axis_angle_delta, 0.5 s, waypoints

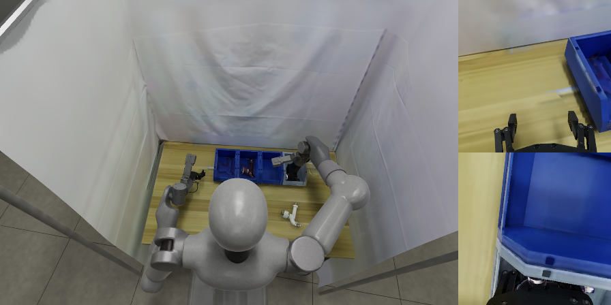R 499 -280 27, -9 17 -98, 97 23 -5, 38. L 458 218 89, 80 -12 -58, -15 -99 0, 70. Camera -190 33 1282, 55 1 -84, 7 -100 3

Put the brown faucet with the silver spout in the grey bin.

right position: 0.0 -0.2 7.9; rotation: 0.16 0.41 -0.90 0.5; gripper: 3.8
